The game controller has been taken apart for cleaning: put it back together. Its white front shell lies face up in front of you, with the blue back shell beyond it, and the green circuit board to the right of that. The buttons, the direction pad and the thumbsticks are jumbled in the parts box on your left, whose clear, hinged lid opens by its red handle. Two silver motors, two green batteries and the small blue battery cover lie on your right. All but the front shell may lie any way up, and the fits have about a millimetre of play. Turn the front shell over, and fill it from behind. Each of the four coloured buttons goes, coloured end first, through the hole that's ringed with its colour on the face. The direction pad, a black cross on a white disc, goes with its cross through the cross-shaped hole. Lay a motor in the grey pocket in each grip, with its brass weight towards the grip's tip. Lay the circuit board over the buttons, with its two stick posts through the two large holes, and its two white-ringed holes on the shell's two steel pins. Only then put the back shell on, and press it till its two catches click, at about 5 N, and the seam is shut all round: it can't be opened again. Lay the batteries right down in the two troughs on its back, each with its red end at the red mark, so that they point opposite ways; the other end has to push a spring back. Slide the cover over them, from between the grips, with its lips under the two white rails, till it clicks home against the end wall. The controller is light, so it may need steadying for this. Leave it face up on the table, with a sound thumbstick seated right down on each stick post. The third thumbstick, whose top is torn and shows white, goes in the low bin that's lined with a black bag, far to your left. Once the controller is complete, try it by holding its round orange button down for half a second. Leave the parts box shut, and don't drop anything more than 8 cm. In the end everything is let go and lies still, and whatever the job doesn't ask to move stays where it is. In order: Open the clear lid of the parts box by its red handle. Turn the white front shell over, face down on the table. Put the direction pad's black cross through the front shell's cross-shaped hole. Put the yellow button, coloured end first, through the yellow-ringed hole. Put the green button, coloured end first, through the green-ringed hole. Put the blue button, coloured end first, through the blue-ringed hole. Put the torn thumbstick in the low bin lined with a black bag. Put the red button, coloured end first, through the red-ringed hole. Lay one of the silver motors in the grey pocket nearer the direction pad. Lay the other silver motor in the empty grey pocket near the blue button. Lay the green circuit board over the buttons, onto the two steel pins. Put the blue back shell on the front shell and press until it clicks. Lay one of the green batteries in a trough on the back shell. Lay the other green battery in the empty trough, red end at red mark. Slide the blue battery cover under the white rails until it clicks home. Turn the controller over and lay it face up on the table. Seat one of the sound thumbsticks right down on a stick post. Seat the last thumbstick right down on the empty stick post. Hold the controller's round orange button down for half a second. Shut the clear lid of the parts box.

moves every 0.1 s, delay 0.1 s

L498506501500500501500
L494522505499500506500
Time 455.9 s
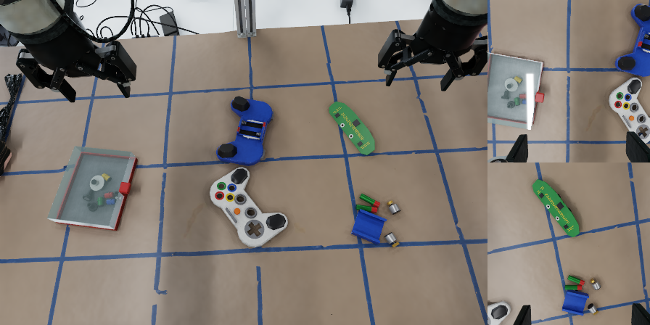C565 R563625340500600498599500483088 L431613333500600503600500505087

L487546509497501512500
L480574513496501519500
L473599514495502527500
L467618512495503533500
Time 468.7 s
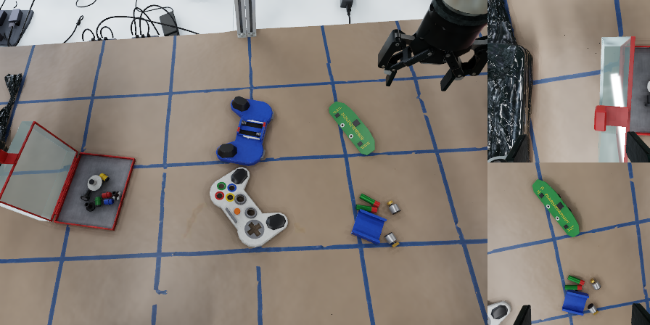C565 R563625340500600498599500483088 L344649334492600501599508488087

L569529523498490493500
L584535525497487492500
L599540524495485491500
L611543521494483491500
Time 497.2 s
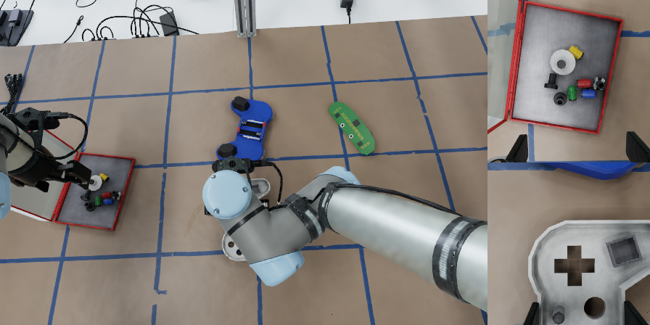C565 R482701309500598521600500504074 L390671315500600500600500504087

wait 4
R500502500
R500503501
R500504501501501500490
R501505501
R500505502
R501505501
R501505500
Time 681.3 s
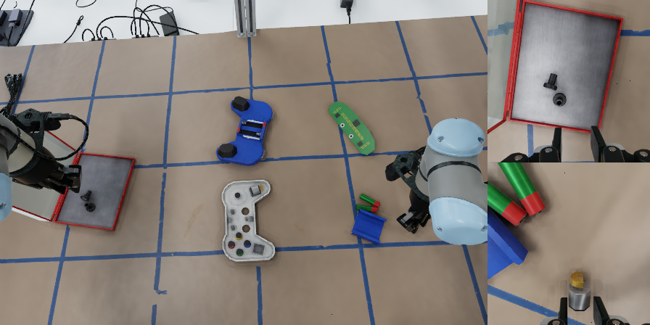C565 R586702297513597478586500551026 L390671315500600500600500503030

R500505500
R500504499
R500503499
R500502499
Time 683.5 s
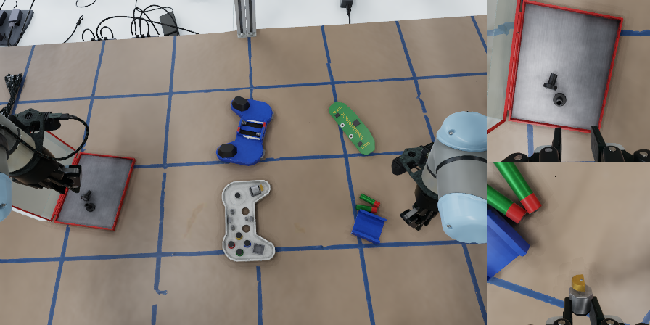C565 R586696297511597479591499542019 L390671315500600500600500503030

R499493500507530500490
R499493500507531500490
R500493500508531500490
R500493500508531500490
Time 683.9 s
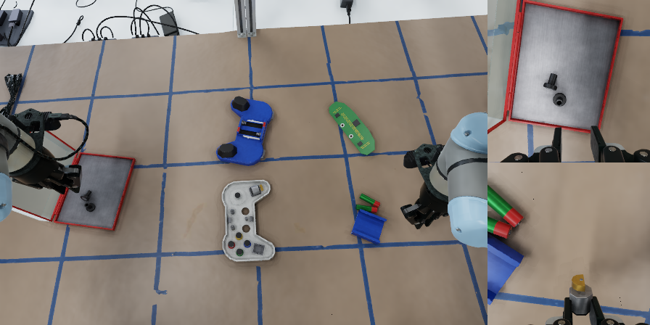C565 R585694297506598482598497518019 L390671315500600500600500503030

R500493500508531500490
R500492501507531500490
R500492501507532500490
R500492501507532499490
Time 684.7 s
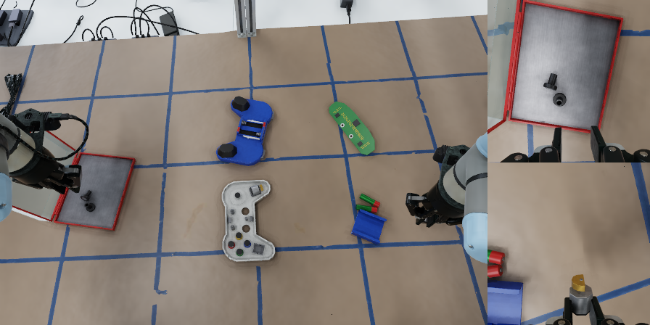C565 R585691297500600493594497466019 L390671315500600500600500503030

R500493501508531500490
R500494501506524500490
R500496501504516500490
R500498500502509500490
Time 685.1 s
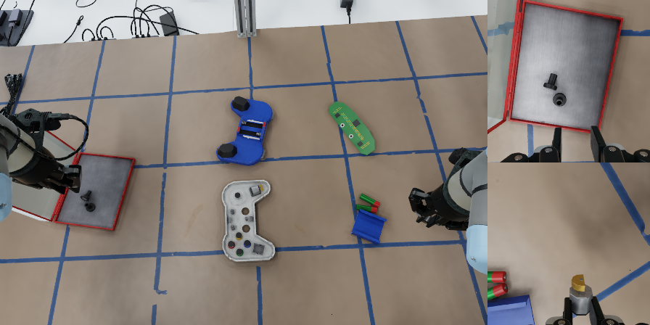C565 R585689298499600499583500444019 L390671315500600500600500503030

R500499500501505500490
hold
hold
hold
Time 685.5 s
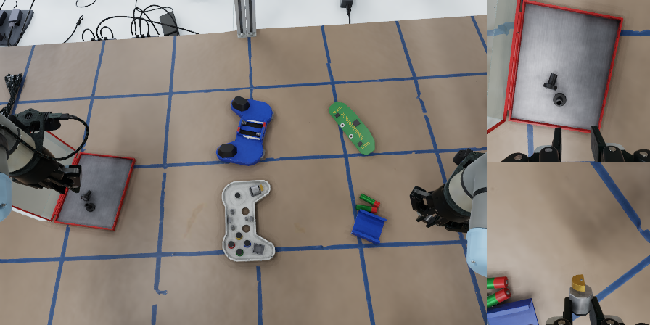C565 R585689298499600500579501439019 L390671315500600500600500503030

R499500500
R497500502500501500490
R492500504501503500490
R486501506501505501490
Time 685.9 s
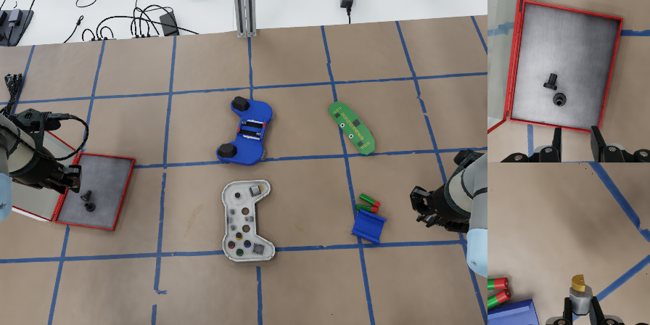C565 R585689298499600501579501438019 L390671315500600500600500503030

R480501509502508501490
R473502511502511501490
R467502513502513502490
R461503514502515502490
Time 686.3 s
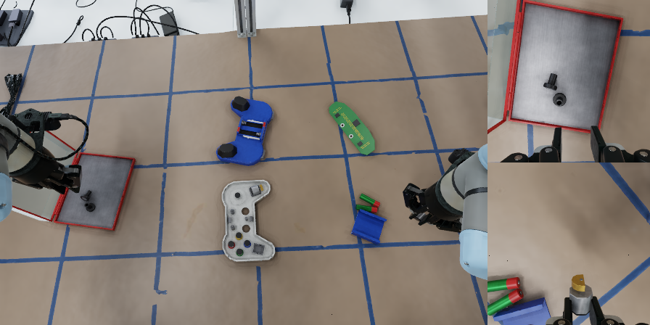C565 R581689299499600502574502433019 L390671315500600500600500503030

R455503515503517503490
R449504515503519504490
R443504514503521504490
R438504512502522505490
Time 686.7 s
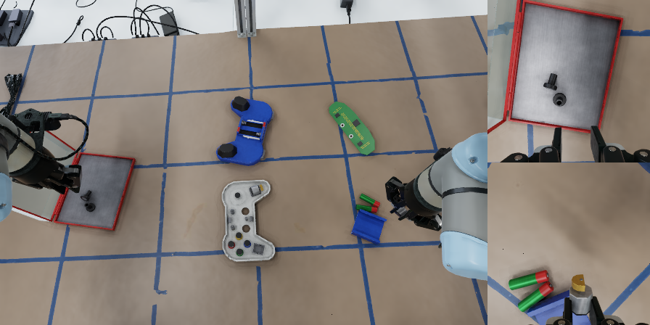C565 R570690303497600505564505423019 L390671315500600500600500503030

R433505509502523506490
R429505507501524507490
R426506503501525507490
R423506500500525508490
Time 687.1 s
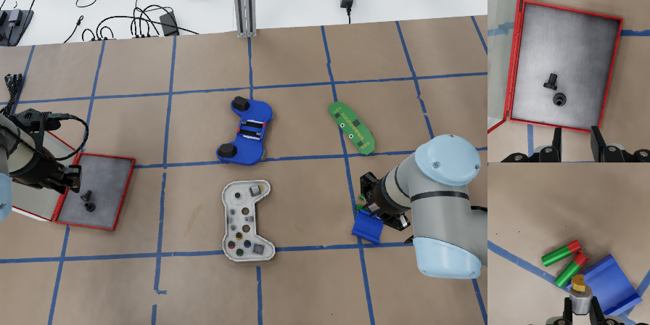C565 R555691305493600507548509413019 L390671315500600500600500503030

R422506496500526508490
R420506492499526508490
R420506488498525509490
R421506484497525509490
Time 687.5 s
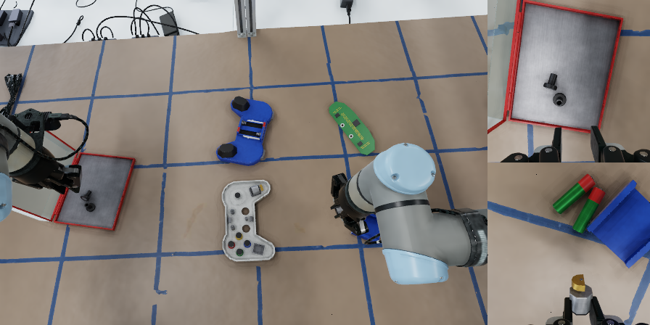C565 R536692304489599509527512404019 L390671315500600500600500503030

R422506480496524509490
R425506477496523509490
R428506475495522508490
R433506473495520508490
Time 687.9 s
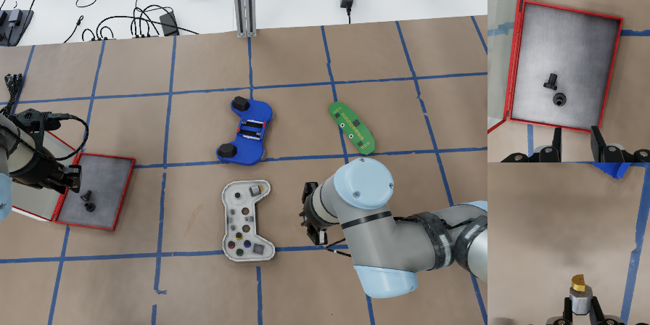C565 R518694300483598509506511401019 L390671315500600500600500503030

R437506472495519507490
R443505472495517507490
R449505473495515506490
R456504475495513505490
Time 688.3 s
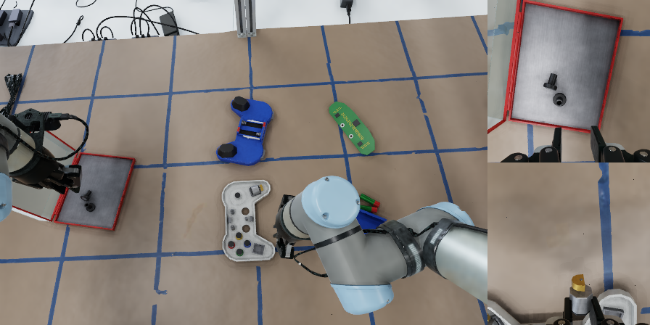C565 R502695293479597509488506401019 L390671315500600500600500503030

R463504478495511505490
R470503482496509504490
R479502487497506503490
R486502492498504501490
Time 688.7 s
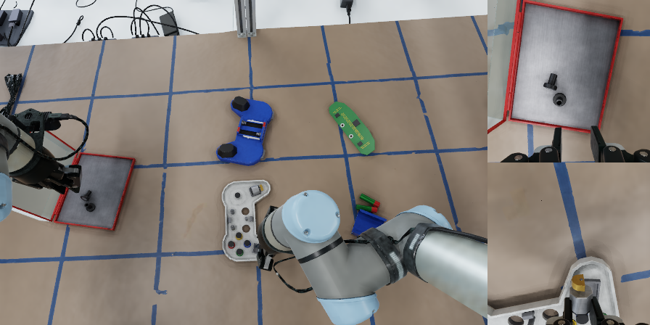C565 R493696288475597507478502402019 L390671315500600500600500503030

R492501496
R496501498
R498501499
hold
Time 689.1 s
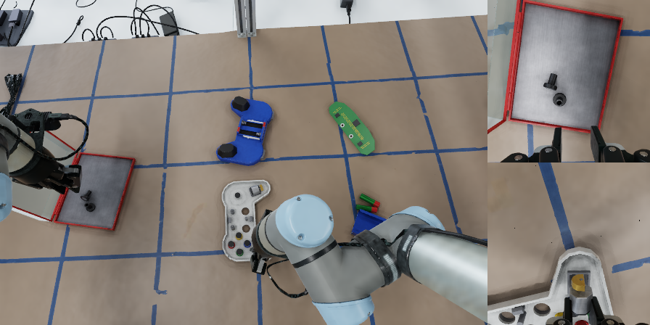C565 R491696286475597507476500403019 L390671315500600500600500503030

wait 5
R500501501
R500503501
R500504501
R500504501
R500504501
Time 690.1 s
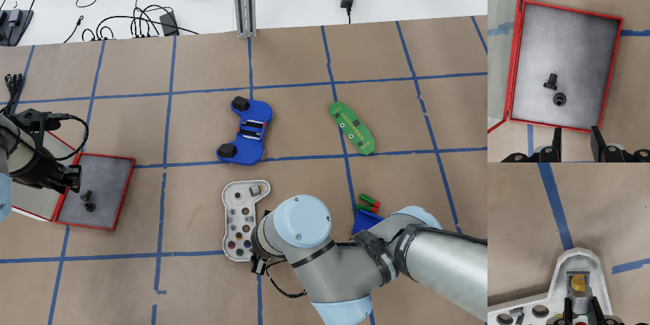C565 R491697286475597506476500403019 L390671315500600500600500503030

R500505500
R500504500
R500504500
R500504500
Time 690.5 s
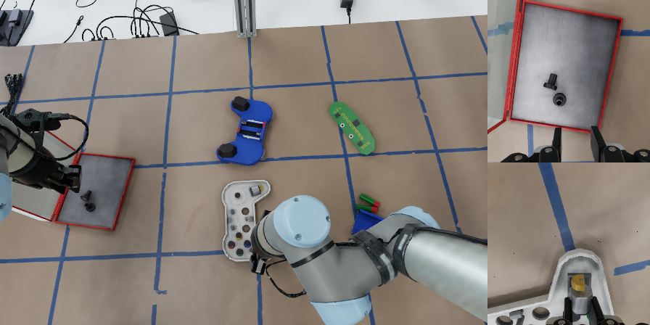C565 R490698286475597506476500403019 L390671315500600500600500503030

R500504500
R500504500
R500503499
R500503499
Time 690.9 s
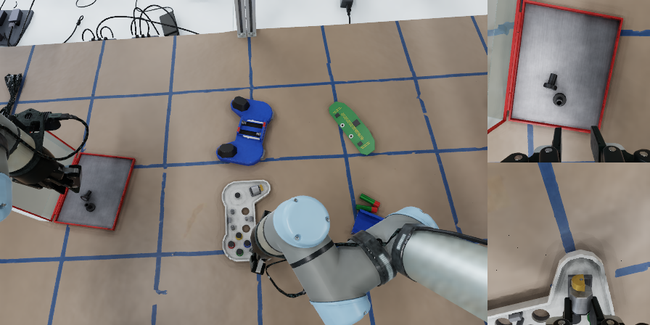C565 R490699286475597506476500403019 L390671315500600500600500503030

R500503499
R500504499
R500503500
R500503500
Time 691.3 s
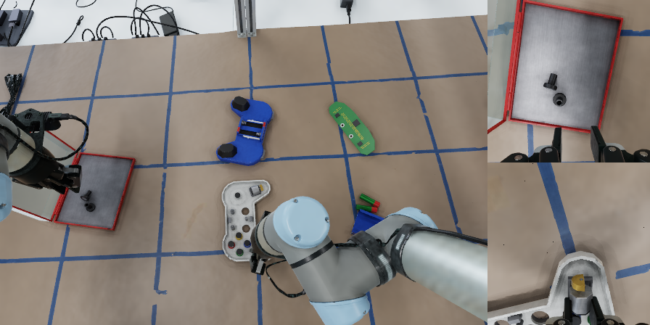C565 R490700286475597506476500403019 L390671315500600500600500503030

R500503500
R500502499
hold
hold
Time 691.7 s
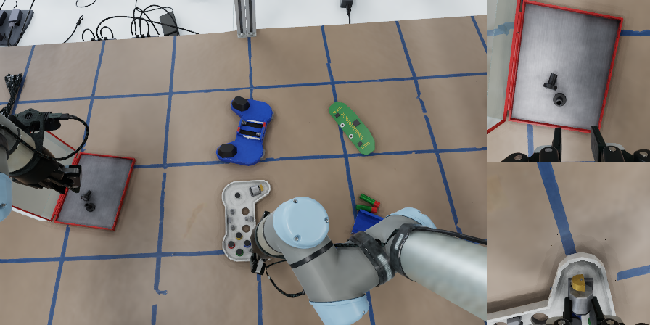C565 R490700286475597506476500403019 L390671315500600500600500503030

hold
hold
R500500500500500501514
R500500500500500501508
R500494500500500501508
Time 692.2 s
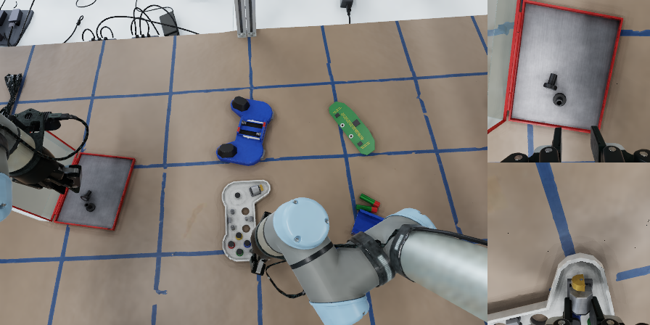C565 R490700286475597506476500403019 L390671315500600500600500503030

R501488500500500500508
R501482500500500500507
R500478500
R500478501
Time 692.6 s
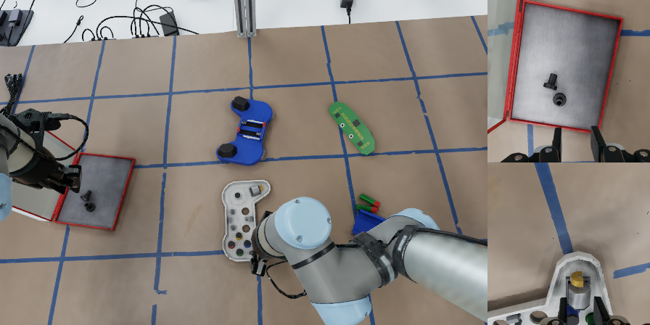C565 R490698286475597506476500403027 L390671315500600500600500503030

R500483501
R500489501
R500493501
R500496501
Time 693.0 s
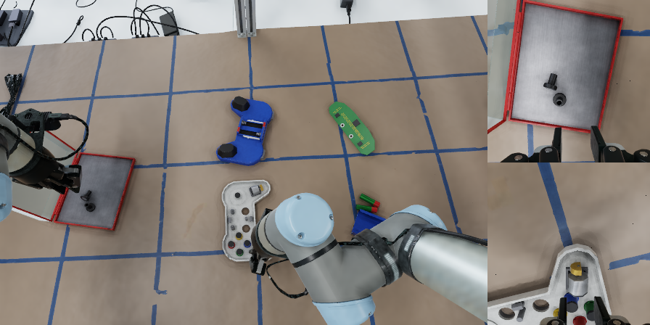C565 R491694286475597506476500403027 L390671315500600500600500503030

R500497501
R500498502
R500499501
R500499501
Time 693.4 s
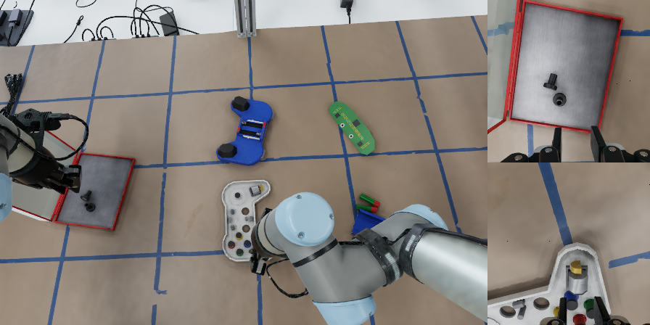C565 R491694286475597506476500403027 L390671315500600500600500503030

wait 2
R501501503
R503502510497501500500
R507504520494503499500
R512506533490505499500
R519508546486507498500
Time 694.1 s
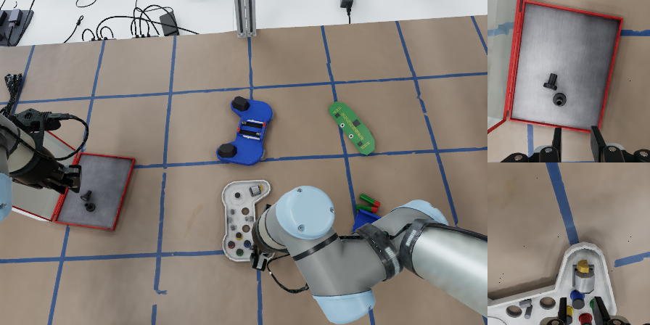C565 R491694288475597505475498403027 L390671315500600500600500503030

R527508558483510499500
R536508569479512500500
R546507577476514501500
R557505583474516503500
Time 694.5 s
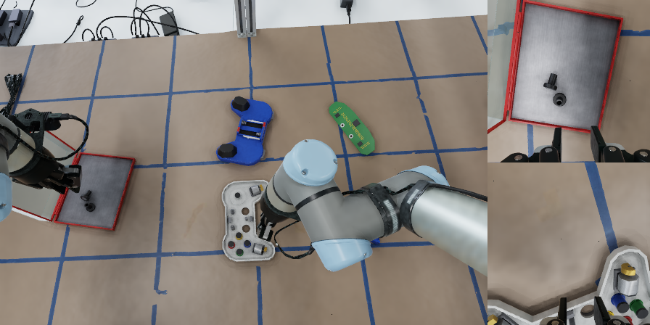C565 R497695302476597494468486406027 L390671315500600500600500503030

R567503586472518505500
R577499586471520507500
R585495584471521510500
R593491581471522512500
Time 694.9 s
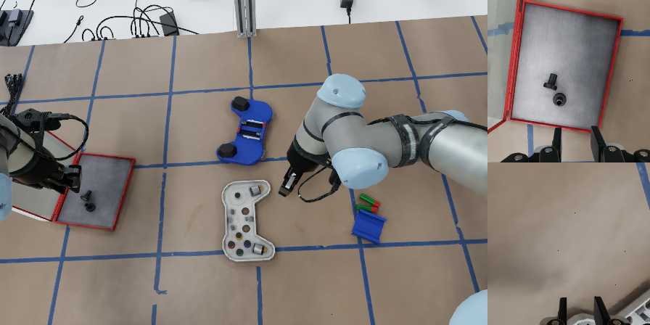C565 R512696323471593476456465418027 L390671315500600500600500503030

R598488576472523514500
R602485569474524515500
R603483562476524516500
R601481554478524516500
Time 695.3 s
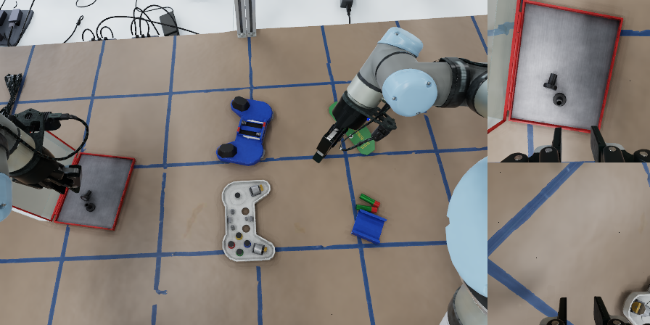C565 R534693342456581462447442438027 L390671315500600500600500503030

R596481546480522516500
R588482538483521515500
R577484530486518514500
R564486523489515511500
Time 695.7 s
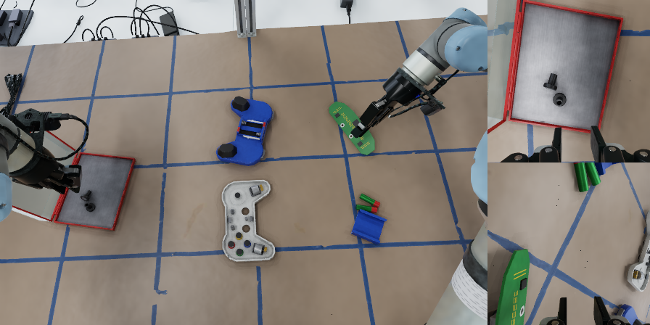C565 R558688354439568459445427459027 L390671315500600500600500503030

R547490516493511509500
R530494510495507506500
R517498505497504503500
R508500502498502502500
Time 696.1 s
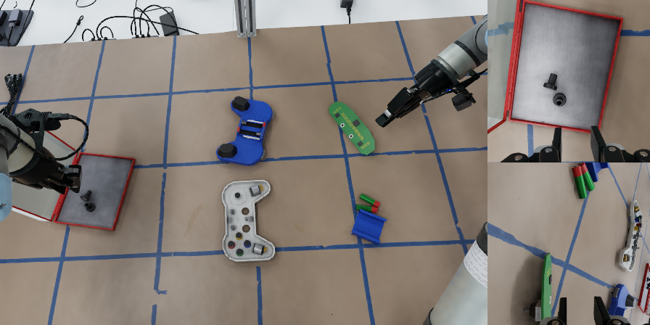C565 R570685359430560461448420470027 L390671315500600500600500503030

R503501501
hold
hold
hold
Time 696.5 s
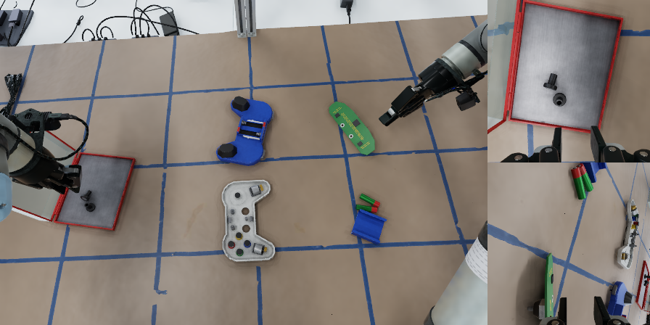C565 R572685359429559462448419472027 L390671315500600500600500503030

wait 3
R500511500
R500531500
R500541500
R500536500
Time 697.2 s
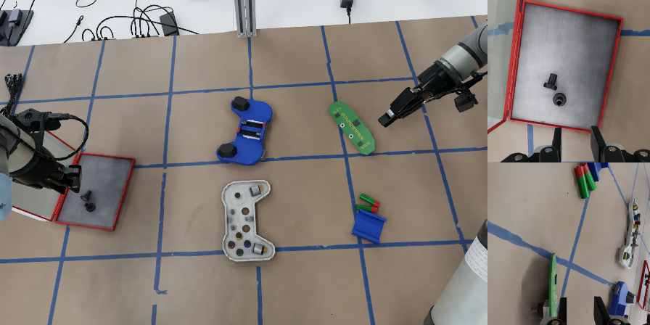C565 R572688359429558461449419472027 L390671315500600500600500503030

R500526499
R500515499
R500508499
R500504500
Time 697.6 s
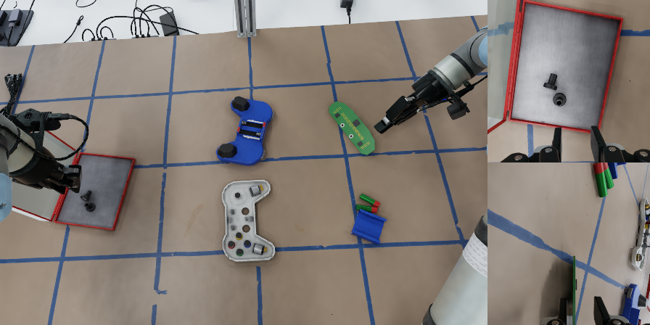C565 R572695359429558461449419472027 L390671315500600500600500503030

hold
hold
hold
hold
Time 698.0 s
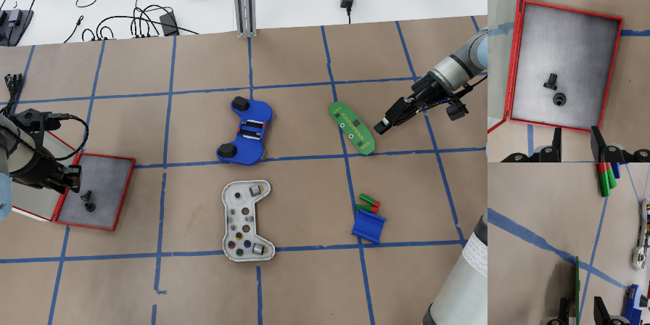C565 R572696359429558461449419472027 L390671315500600500600500503030

hold
R498501498500499500492
R495502497501499500492
R494504496501498500492
R492504496
R493503496
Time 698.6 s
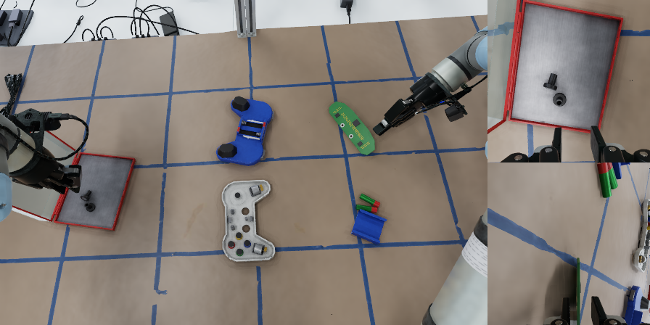C565 R571697358429558461449419472021 L390671315500600500600500503030

R494503497
R494502497
R494502498
R494502498
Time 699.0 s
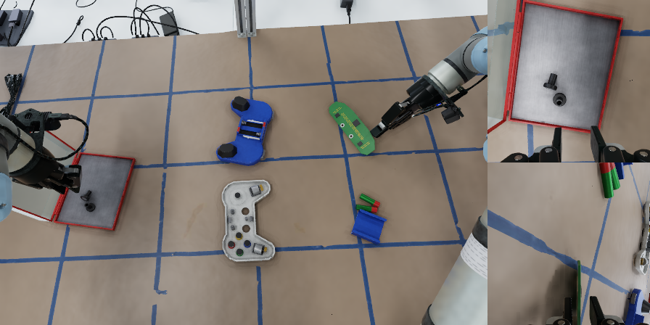C565 R570698357429559461449419471020 L390671315500600500600500503030

R495502498
R495501498
R496501499
R496501499
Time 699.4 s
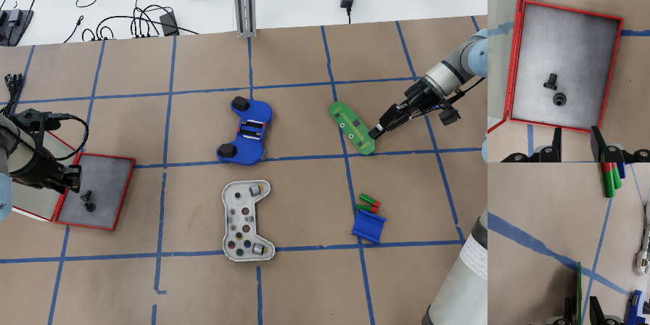C565 R568699357429559460449419471020 L390671315500600500600500503030

R496501499
R496501499
R496500499
R497500499
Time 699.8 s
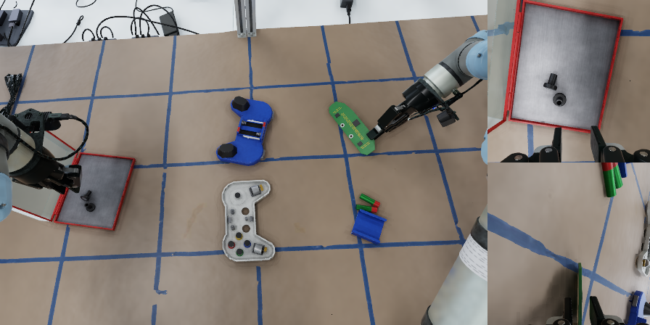C565 R567700356429559460449419471020 L390671315500600500600500503030

R497500499
R497500499
R497500499
R496501499
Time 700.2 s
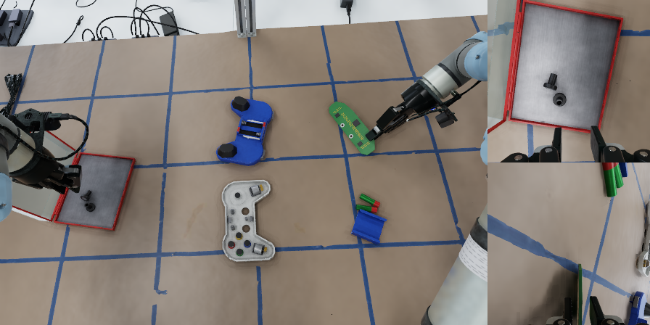C565 R567700356429559460449419471020 L390671315500600500600500503030

R497500499
R497500500
R498499500
hold
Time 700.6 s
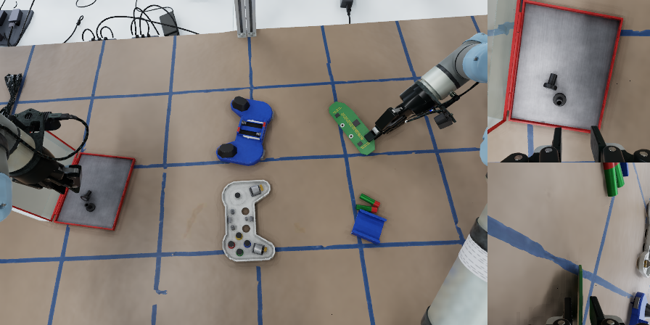C565 R566701356429559460449419471020 L390671315500600500600500503030

hold
R499498501
R500498501
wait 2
R500499500500499500481
R500500500500499500481
R500500500500499500481
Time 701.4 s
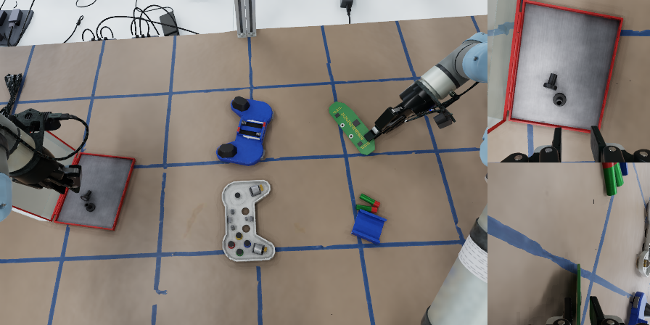C565 R566700356429559461449419471020 L390671315500600500600500503030

hold
R500501500499500500491
hold
hold
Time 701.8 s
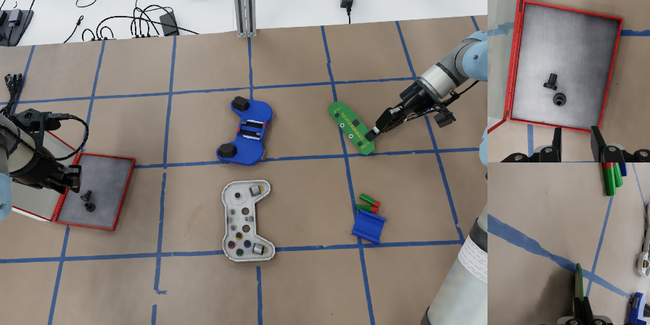C565 R566700356430559460449419470004 L390671315500600500600500503030

hold
hold
hold
hold
hold
